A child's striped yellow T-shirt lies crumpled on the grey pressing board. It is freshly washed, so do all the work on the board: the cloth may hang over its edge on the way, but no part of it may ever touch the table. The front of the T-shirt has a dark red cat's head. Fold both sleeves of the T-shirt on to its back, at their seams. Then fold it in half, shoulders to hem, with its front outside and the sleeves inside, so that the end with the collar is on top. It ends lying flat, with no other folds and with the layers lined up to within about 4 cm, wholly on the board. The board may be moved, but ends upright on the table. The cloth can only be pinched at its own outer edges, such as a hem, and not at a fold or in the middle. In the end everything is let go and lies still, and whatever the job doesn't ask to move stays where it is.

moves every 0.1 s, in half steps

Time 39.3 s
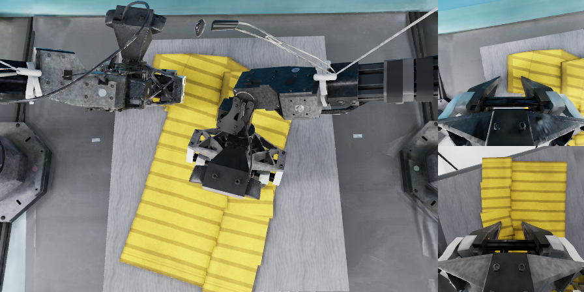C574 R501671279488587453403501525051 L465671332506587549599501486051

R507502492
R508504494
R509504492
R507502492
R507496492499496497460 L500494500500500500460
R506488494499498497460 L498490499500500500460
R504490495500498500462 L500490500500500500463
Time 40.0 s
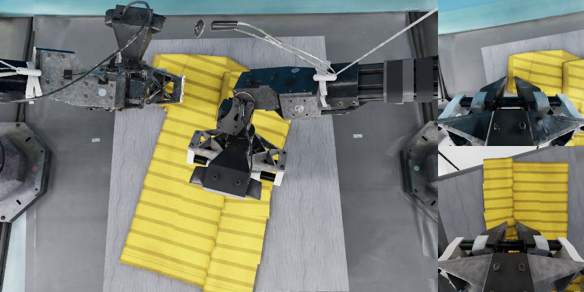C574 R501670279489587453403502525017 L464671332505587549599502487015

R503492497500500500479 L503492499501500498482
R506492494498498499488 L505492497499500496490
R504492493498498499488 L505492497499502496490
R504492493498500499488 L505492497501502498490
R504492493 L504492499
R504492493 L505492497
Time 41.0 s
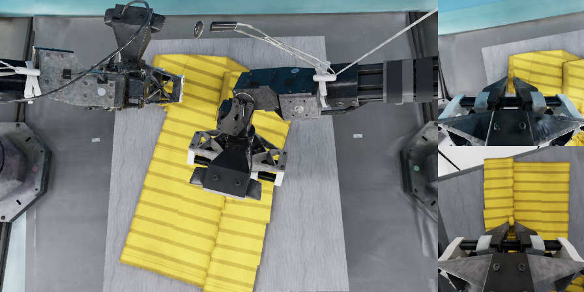C574 R502670279490587452403503524012 L464671332505587549599502486011

R501492498 L503496499
R500494500
R500494500
R500496500
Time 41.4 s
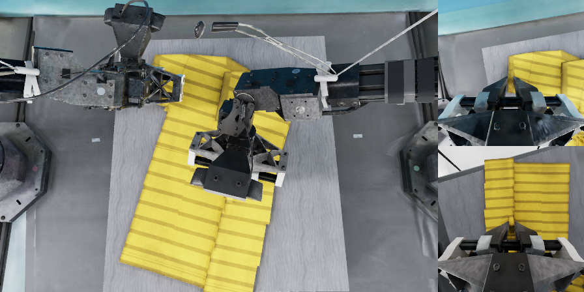C574 R502670278490587452403502524012 L464670332505587549599502486011

R500496500
R497498501
hold
hold
R506468500501500503490 L504476499
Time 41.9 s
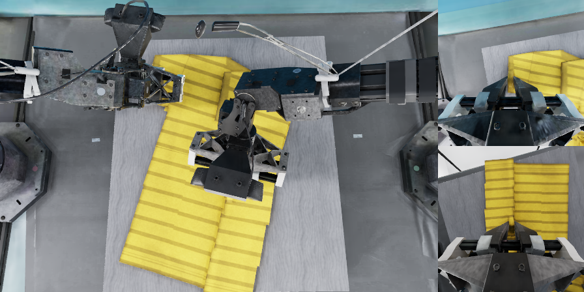C574 R502670278490587452403502524012 L464670332505587549599502486011

R513436498 L509452499
R522426496505498518490 L516446497503498509490
R527434494509498532490 L523452495504498520490
R534448492510498541490 L526466489505500531490
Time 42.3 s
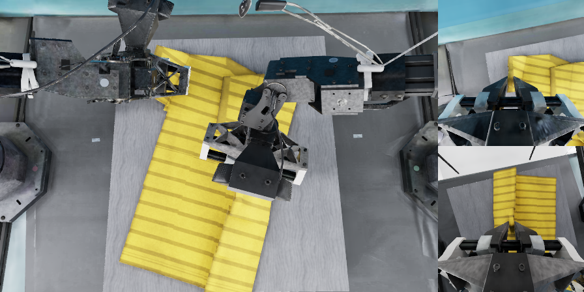C574 R506658278482587454403493525012 L467661332502586551599506486011

R541460490512498542490 L528478490508500536490
R546470487510500543490 L530484491508498536490
R548480486510500541490 L536486492510498537490
R550492486510500541490 L538492493510500537490
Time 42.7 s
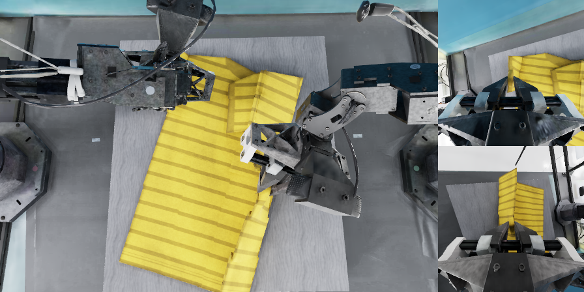C574 R515651275456581460410462522011 L474655330482582555595529487011

R552500487511500539490 L540496494510500537490
R552510489511502539490 L540500492510500537490
R552518487511502539490 L540504492510498537490
R546526487510502537490 L537510490510498535490
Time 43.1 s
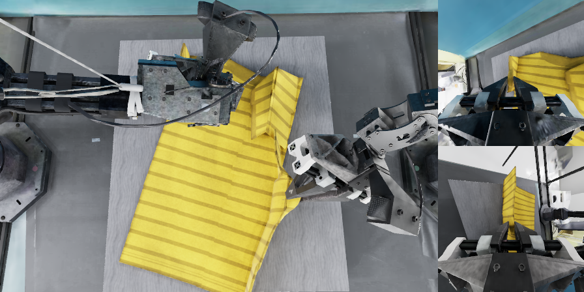C574 R525650272436568465424438517011 L481654328466574559586550488011

R538532491508502530490 L531512493510498528490
R529534494506502521490 L525512495507498523490
R515526498503504511490 L515506500506498514490
R511528497502504507490 L510508501505498512490
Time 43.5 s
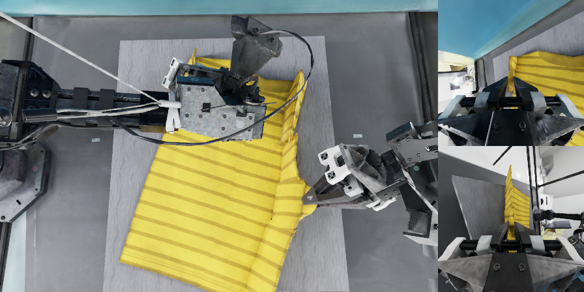C574 R531652271426558467435426515011 L485656327458567561579560489011

R511530499502502507490 L510508501505498510490
R511530499503502505490 L511510499505498512490
R509528499501504504490 L509508499505498510490
R508530496501502504490 L509508499505500510490
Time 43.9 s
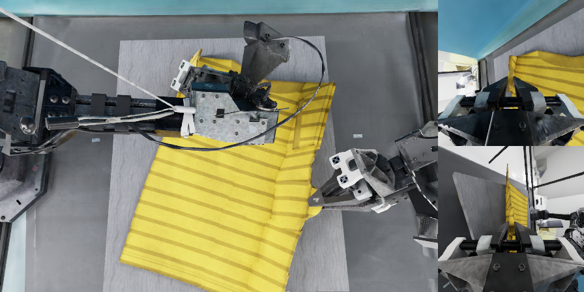C574 R533654270421553468441420513011 L487657326453563562575565490011

R509530497501502504490 L508506500505500510490
R509530499499504502490 L508508500505498510490
R504524499 L504506499505498506490
R501522498
